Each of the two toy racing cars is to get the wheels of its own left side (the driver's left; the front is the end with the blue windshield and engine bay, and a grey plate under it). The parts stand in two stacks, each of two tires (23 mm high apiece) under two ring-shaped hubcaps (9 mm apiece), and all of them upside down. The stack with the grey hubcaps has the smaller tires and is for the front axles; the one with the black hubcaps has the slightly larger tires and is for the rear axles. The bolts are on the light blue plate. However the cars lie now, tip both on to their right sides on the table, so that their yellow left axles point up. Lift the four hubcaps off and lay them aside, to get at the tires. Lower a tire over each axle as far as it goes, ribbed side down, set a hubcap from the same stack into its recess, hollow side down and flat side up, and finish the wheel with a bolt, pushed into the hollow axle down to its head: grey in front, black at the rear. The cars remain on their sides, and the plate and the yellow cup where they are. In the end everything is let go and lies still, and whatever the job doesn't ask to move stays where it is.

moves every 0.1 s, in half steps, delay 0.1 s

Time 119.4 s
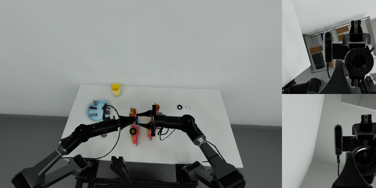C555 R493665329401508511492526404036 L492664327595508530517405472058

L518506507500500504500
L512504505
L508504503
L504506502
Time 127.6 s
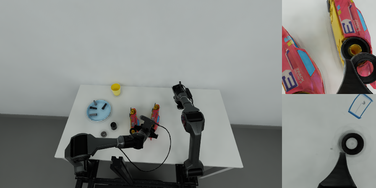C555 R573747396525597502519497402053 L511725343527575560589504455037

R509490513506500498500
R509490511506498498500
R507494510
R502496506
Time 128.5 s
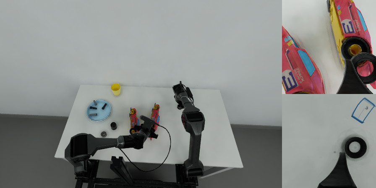C555 R574747397527596505519499402053 L511725343527575560589504455037

R506538502 L514510525500500502490
R508552500 L522514529
R508558498 L522520529498500504490
R506544496 L517518517
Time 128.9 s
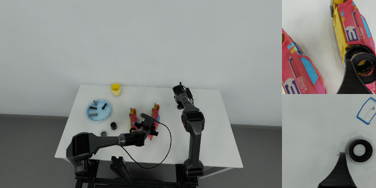C555 R575749398527596507520501402053 L512725347526575561590505456037

R504536496 L517520511
R504532498 L515520509
R504532496 L515522509498500500490
R504526494 L512524505
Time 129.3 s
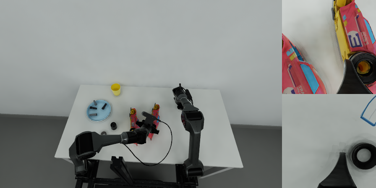C555 R575755399527596507520501402053 L513727350524575561590507457037

R502518494 L512524501
R502512494 L512522497
R502512494 L510520495
R502512494 L508518494
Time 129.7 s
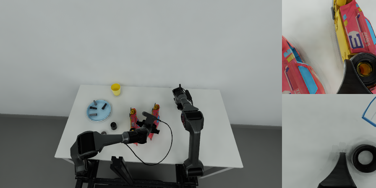C555 R575756399527596506520501402053 L514728351524575562590507457037

R502510494 L505518492
R500510494 L503520490
R500506496 L503520488
R500504496 L503518488
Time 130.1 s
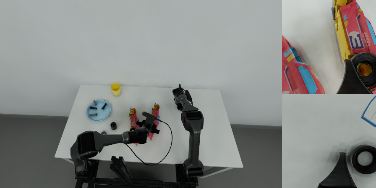C555 R576757398527596506519500402053 L514728351524575562590506457037

L505518488
L505516490
L505516492
L507514492
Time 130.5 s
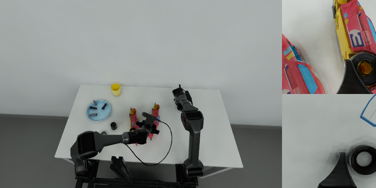C555 R576758398527596505519500402053 L513729351524575562590506458037

L507516492
L505514492
L504512494
L502508498
hold
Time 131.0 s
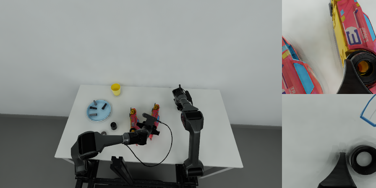C555 R576758398527596505519500402053 L514730349525575561590506456037

hold
hold
hold
R500500500500500500471 L500500500498500500514
R500500500500500500471 L500500500498500500512
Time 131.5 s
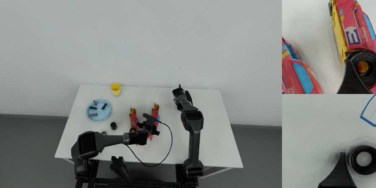C555 R576758398527596505519500402047 L514731349525575561590506456038

R500500500500500500484 L500498500500500500508
R500500500500500500489
R500500500500500500489
R500500500500500500489
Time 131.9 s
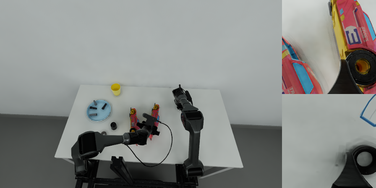C555 R576758398527596505519500402037 L514731349524576561590506456047

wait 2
L498488498
L496478494
R498488500 L487460481496500498509
R498476500 L480442469494498494509
R481454491500502508490 L467440456485496489505
R463434482503502516490 L457448451479494485500
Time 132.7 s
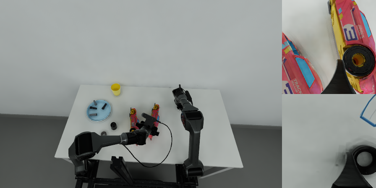C555 R576758398527596505519500402037 L513728347525577559590504456055

R463438480501502518490 L461468458483494489500
R450446471499500522490 L462476466483494491500
R438454462498500526490 L462476470483494489500
R427454454496500532490 L458472471481494487500
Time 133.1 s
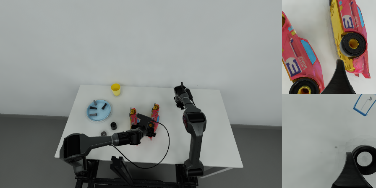C555 R571747396518598508517505402037 L508720340530580551591492459055

R440464466497500524490 L469478478487496491500
R440462464498500526490 L469478482487496491500
R435460460498500528490 L467476482487494489500
R425452455498498532490 L463470480483494485500
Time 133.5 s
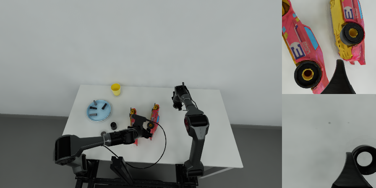C555 R564742392507599508515507401037 L504717336534582546591484462055

R440462466497498524490 L471478486487496489500
R438462464497498524490 L471476486487496489500
R435458458498498528490 L469474484487496487500
R427450450498498532490 L465468482485496483500
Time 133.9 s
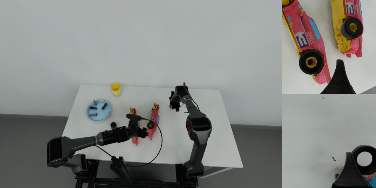C555 R555736387494599509513510401037 L500713333538583541591475466055

R440460464500496526490 L473476486489496489500
R440460462500496526490 L475476486489496487500
R435456458500498528490 L473472486489496487500
R427448452498498534490 L469468482487496483500
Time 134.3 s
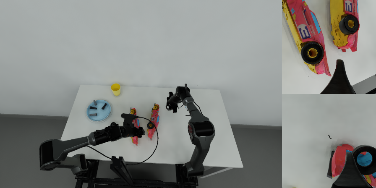C555 R547729382481598510511512401037 L496709331544582536589466471055

R442458464500498526490 L475476488489498487500
R442458462500496528490 L475476486489498487500
R437454456500496530490 L475472484489498485500
R429444450500496534490 L471466482487498481500
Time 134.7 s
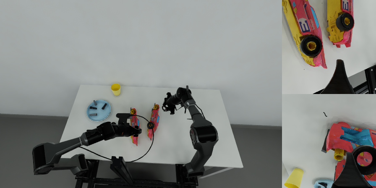C555 R538722376466593511507515401037 L492704329551580531586455476055

R444456463500496526490 L479476485491500487500
R443456461500496526490 L481476485491500487500
R441452458498496530490 L479472483491500485500
R433444450498496534490 L477466481489500481500
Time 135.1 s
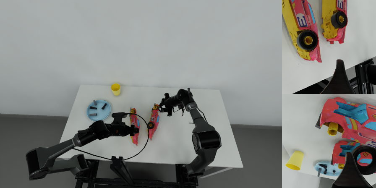C555 R530715370453588512505516401037 L489699327558577528582446479055

R429436446500494538490 L479460479491500477500
R428434444500494538490 L481460479491500477500
R433434446500494538490 L483460479493500476500
R435432446500496538490 L487460481492502474500
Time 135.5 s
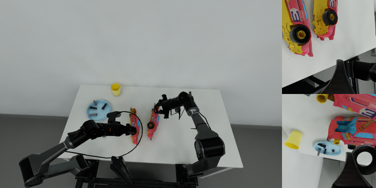C555 R521706363439578513501518402037 L486692325567570525574435484055

R434430444500496538490 L489458483494502474500
R439430446500494538490 L491458483496502474500
R434420440501494542490 L493450484498502470500
R432410432501494548490 L493442484498502466500
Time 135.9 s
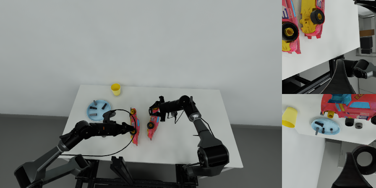C555 R513698357427567513499518402037 L485686324575562523565426486055

R429400426501494552490 L495434486500502464500
R433394426501496554490 L497432488502502462500
R439392426501496556490 L498430494504502462500
R445392427501496556490 L500430498506502462500
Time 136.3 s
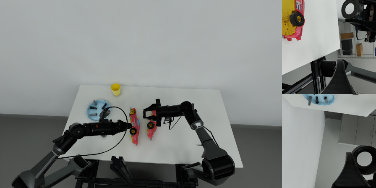C555 R503685346413547512496517402037 L484676323586546524550414487055

R453392429501496554490 L498430502508500461500
R462392430501496554490 L498428506508498461500
R472410444501496544490 L507440510508498467500
R481426457500498536490 L515452511506498474500
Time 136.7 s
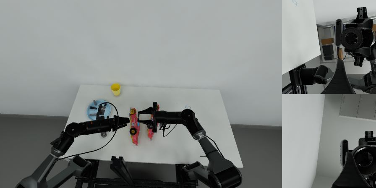C555 R495669334403522510493516402036 L484665325593526527531406485055

R491454477501498522490 L519472511505498484500
R493472488501500514490 L519488509501498492500
R496482494500500508490 L518498507
R498486496500500506490 L514504507
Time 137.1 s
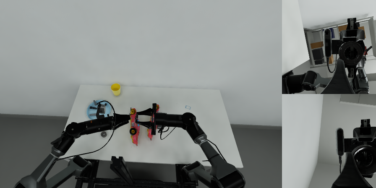C555 R493662329401509510492515402036 L486659326595514528520404481055

R498486496500500506490 L508502505
R498486496500498506490 L504500504
R498488496 L502500504
R498492496 L502500504
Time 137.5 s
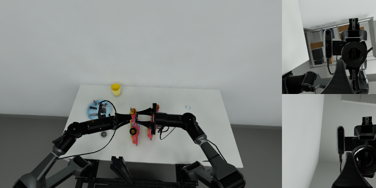C555 R493661330401507511490515402036 L487659326595514528520404482055

R498494496 L502500504
R500496498
hold
hold
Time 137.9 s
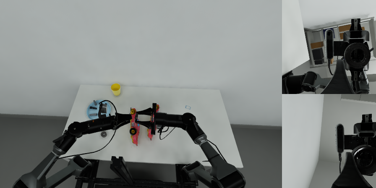C555 R493660329401507511490515402037 L488659326595514528520404482055

hold
L512500503
L520502507
L525502508
L516500507
L512498505502500502500
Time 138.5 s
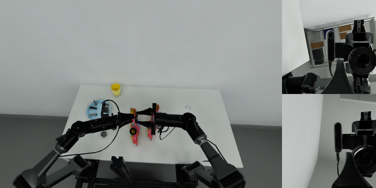C555 R493660329401506510491515402037 L490660327595515528520404482055

L512498503
L516500503
L516504505
L516504505
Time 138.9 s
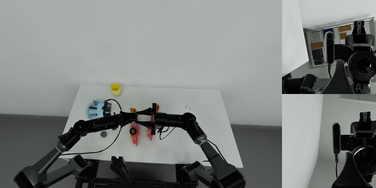C555 R493660329401506510491515402037 L493660328595515528520404482055

L510502503
L504500502
hold
hold
